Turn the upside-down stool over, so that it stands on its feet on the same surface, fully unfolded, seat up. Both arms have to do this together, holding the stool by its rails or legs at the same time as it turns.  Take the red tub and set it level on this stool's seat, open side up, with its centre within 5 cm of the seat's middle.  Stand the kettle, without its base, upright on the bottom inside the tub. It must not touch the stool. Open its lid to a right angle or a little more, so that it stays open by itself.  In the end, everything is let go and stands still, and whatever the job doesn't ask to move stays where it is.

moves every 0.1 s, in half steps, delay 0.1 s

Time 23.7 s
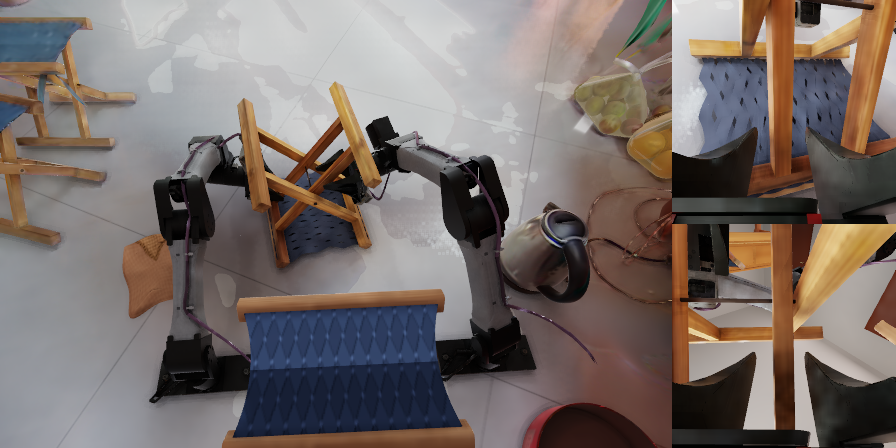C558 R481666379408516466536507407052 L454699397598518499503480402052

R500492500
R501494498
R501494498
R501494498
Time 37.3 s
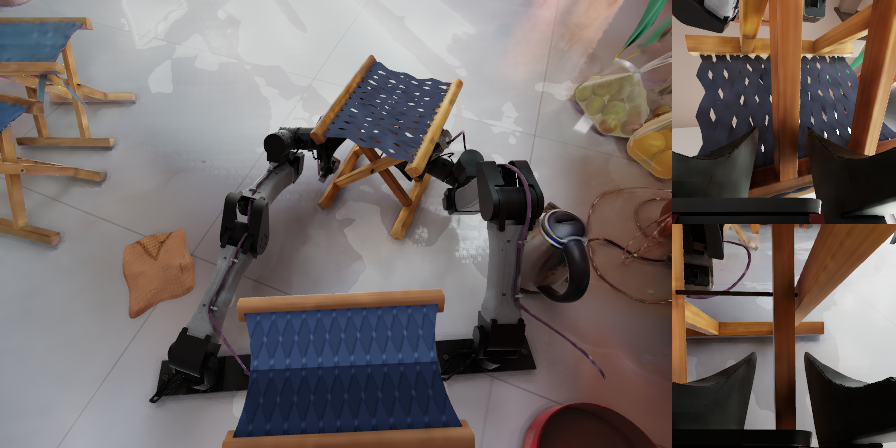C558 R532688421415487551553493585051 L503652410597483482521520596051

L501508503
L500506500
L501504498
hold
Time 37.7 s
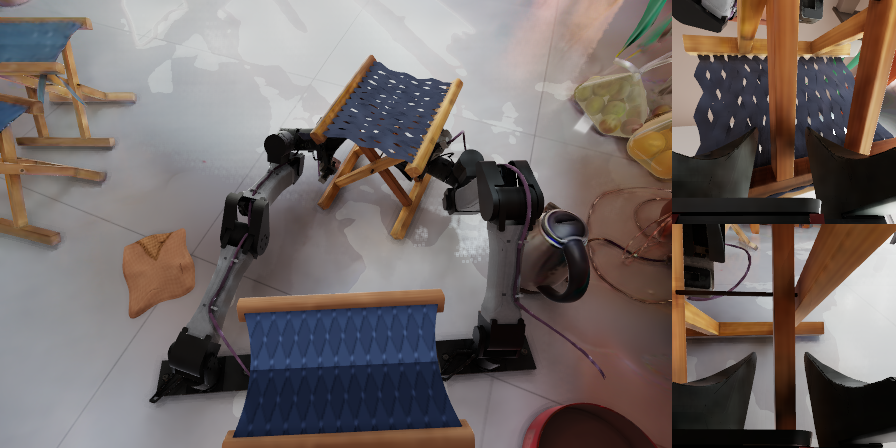C558 R532688421415487551553493585051 L503653410597482483521521596051

hold
R507498495 L494506499496498503500
R515494490 L488510498491498504500
R529490479498500499500 L474510497481496506500
R541490465495498497500 L459480496478494506500
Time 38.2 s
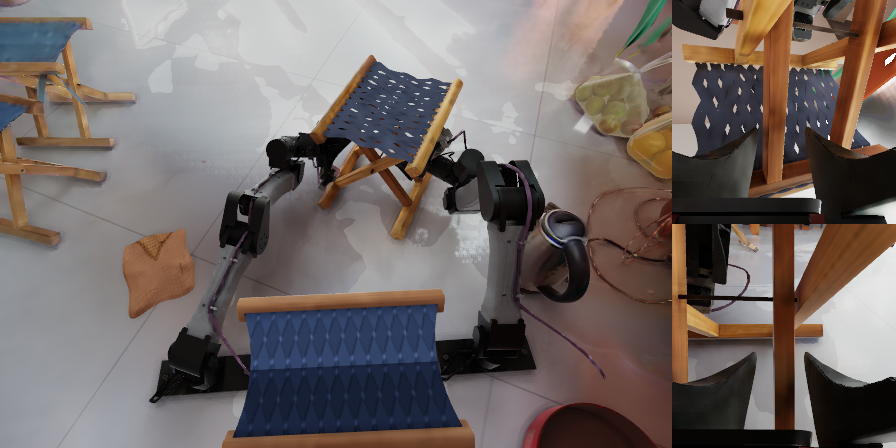C558 R532686421415486551552491585051 L503663411598484485520533592051

R561494454491498495500 L447460497477490506500
R571496445488498496500 L442456498476490507500
R552506453488496496500 L455458494484492505500
R544512478479502505500 L454474496482494504500
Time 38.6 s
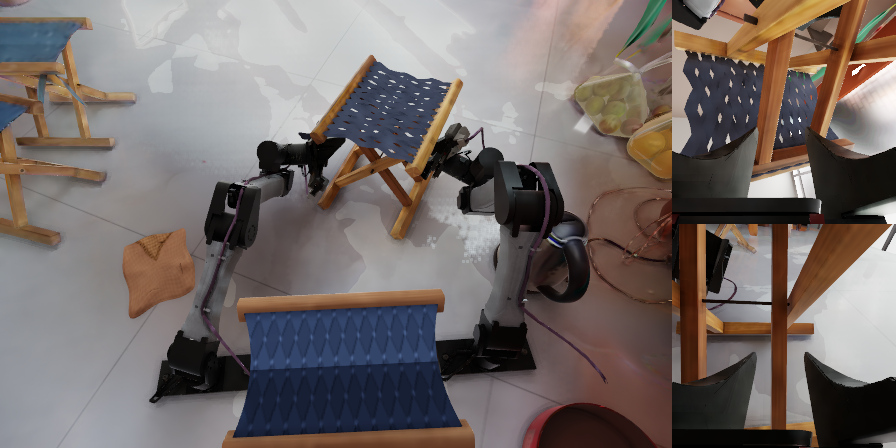C558 R543680416416487552554489584051 L496665412599487493513550586051

R543518500469510511500 L449488498478494506500
R544518519464518517500 L433494507475490505500
R546506536464526519500 L420488514478486504500
R537498536474524515500 L433476510486488501500
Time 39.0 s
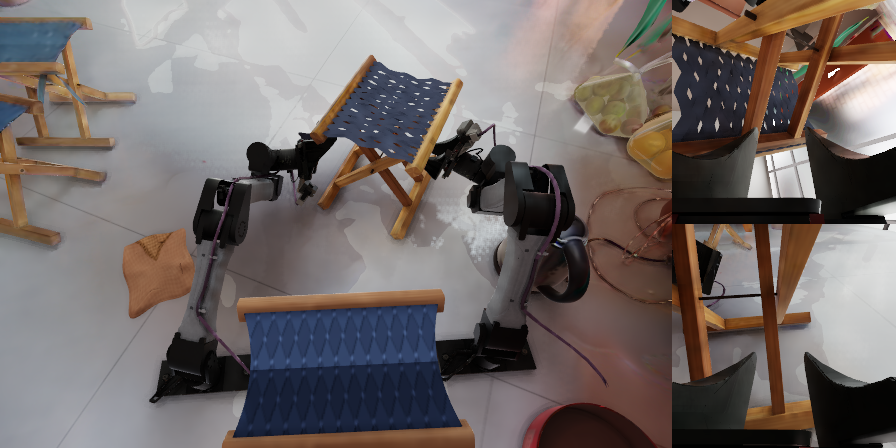C558 R547681417418491557557502582051 L488670414599489499508561578051

R537490541478524515500 L440446493487490502500
R539486541479526514500 L444420474485492503500
R542488545476528514500 L439398465486492504500
R544486544479530514500 L435386456491492504500
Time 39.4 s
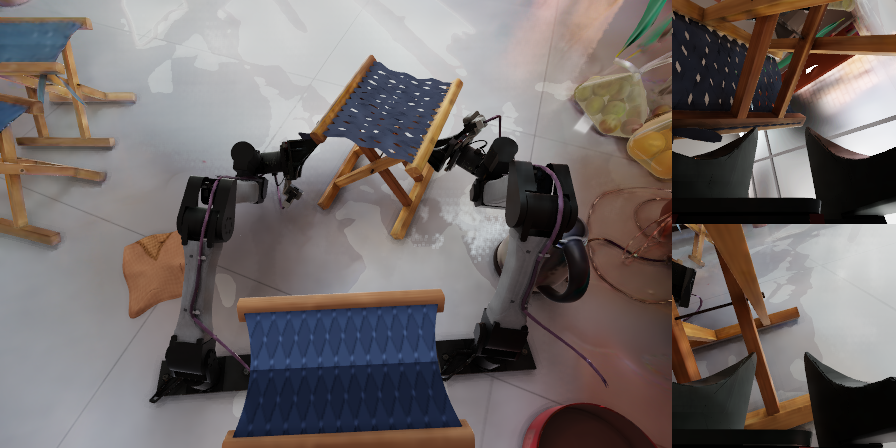C558 R551680423425495566565518574051 L478670415599491508501573568051

R547482544481532515500 L437394448491492504500
R548484542480532512500 L445410441491492504500
R555480541477538513500 L461418433492494502500
R563474543476542514500 L472420426494496503500
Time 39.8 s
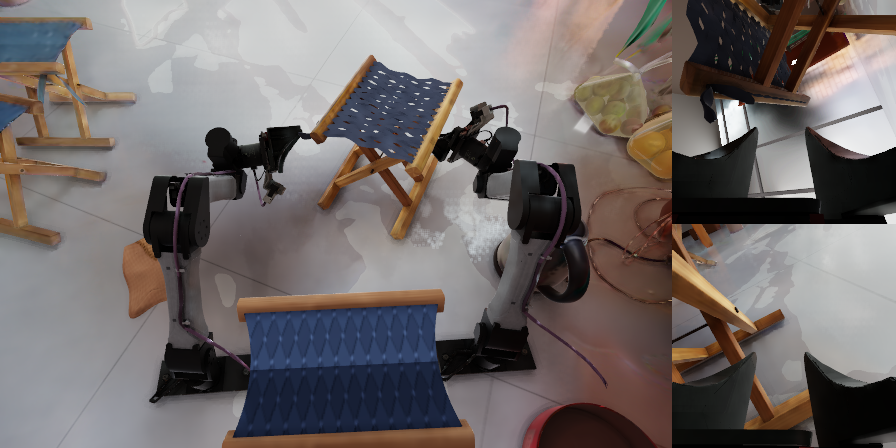C558 R557678429437501577574532560051 L468656409599495516495582557051

R572464539477546513500 L483438443
R579460534476550510500 L490452460508498502500
R587456520479552505500 L493474476509500500500
R593450509481552501500 L494488481
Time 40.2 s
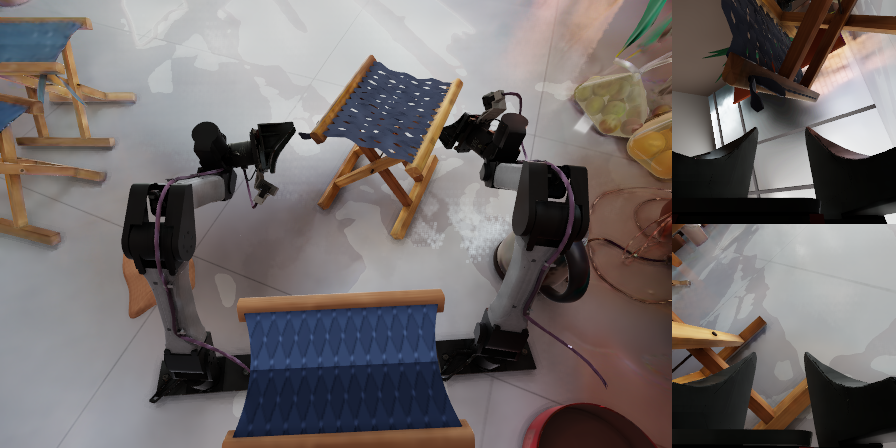C558 R564675433452511587581543539051 L467650404598496517494583555051

R596450495485550499500 L494486481
R597452484487548495500 L493490483
R585462482489540494500 L495484484
R581468476492536493500 L498480487
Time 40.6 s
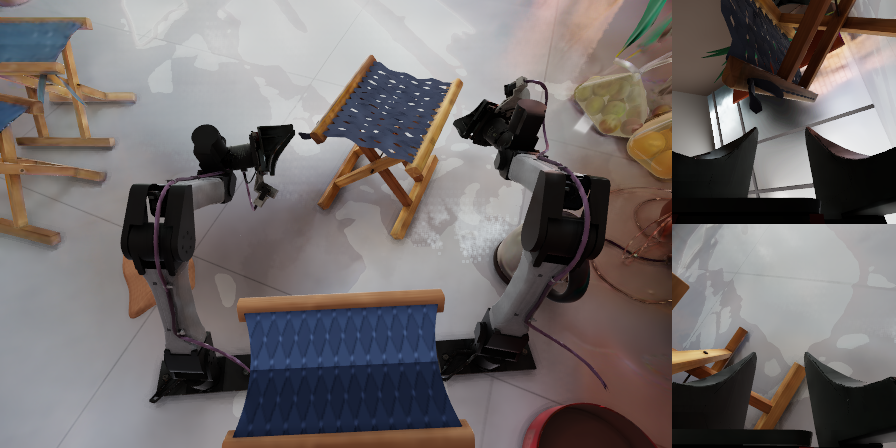C558 R576667430473522594588545515051 L466650403598496518494583555051

R583474468490534493500 L499484488
R586476458489534492500 L501494494
R566486470493526492500 L502502496
R565490467493524492500 L501504498
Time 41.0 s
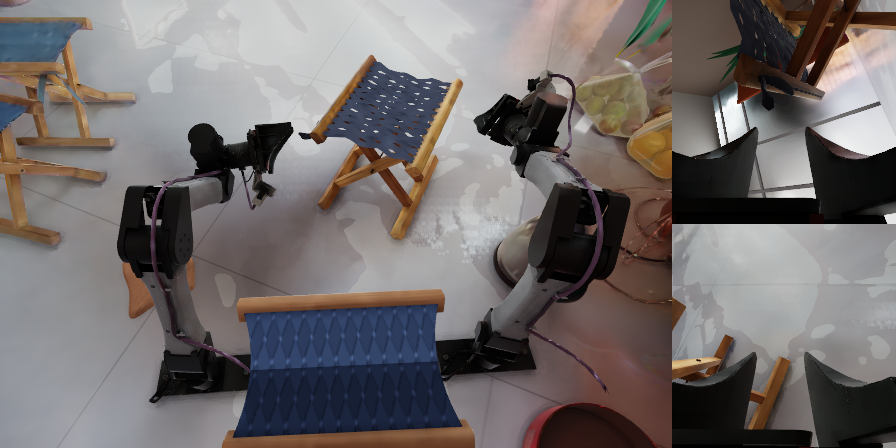C558 R587660424490527596590543498051 L466648402598495517494582558051

R567504456488524493500 L500504500
R579506447486528492500
R564506457490522493500
R561514454488522493500
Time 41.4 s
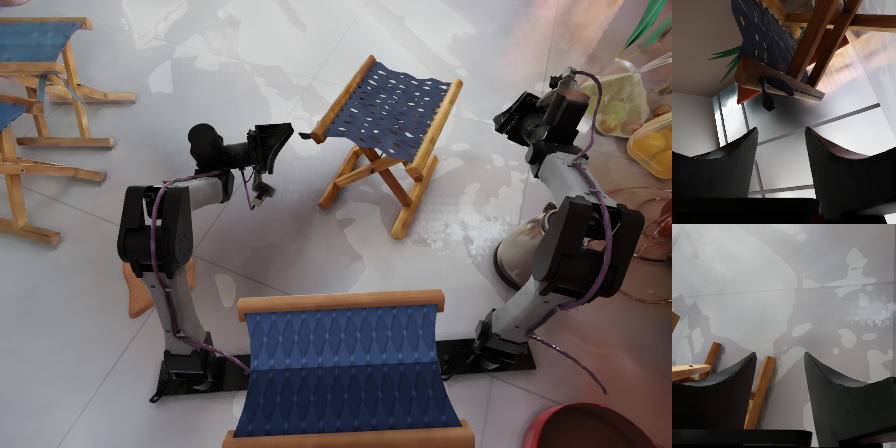C558 R596654418502529596591540486051 L466648402598495517494582557051

R562530445481524497500
R573532437481528497500
R561528451486522497500
R559528450486522497500
